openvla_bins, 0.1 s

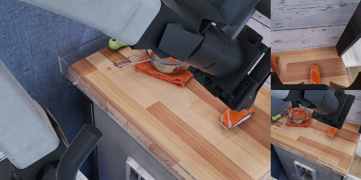R 150 6 683, 61 18 77, 56 59 -58, 55. Camera 571, 0 -71 -71

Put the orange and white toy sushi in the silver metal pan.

128 128 128 128 128 128 193
